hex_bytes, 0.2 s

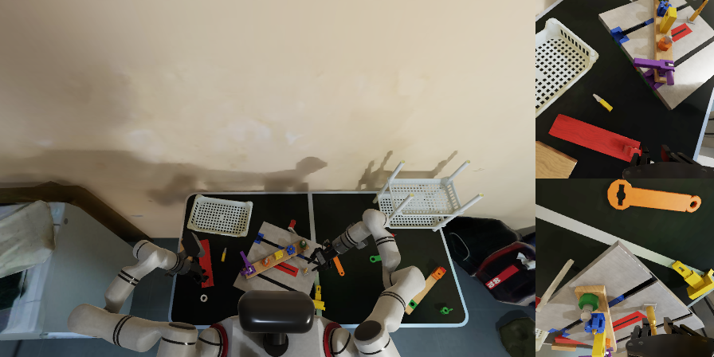R 179 1195 294, -58 77 -28, 43 0 -90, 25. L -243 1177 254, 33 94 1, 51 -17 -85, 22. Camera 1329, 0 87 50, 100 0 0

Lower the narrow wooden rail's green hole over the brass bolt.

8058047B5800800800963800800800800800800A89
